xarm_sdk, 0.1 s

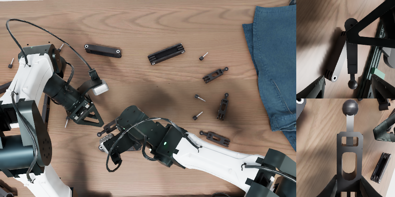R 247 111 108, 44 56 -70, 59 41 70, 21. L 251 176 129, -39 -61 -69, -62 -37 69, 52. Camera 30 19 907, 34 1 -94, -2 -100 -2
right.set_servo_cartesian([246.5, 111.3, 107.7, 135.0, -8.6, 133.4])
right.set_gripper_position(195)
left.set_servo_cartesian([250.5, 175.7, 128.7, 134.9, -13.5, -45.8])
left.set_gripper_position(484)

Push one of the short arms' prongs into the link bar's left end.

right.set_servo_cartesian([246.4, 111.3, 107.7, 135.0, -8.6, 133.5])
right.set_gripper_position(95)
left.set_servo_cartesian([255.7, 167.7, 133.0, 132.7, -13.7, -44.3])
left.set_gripper_position(483)
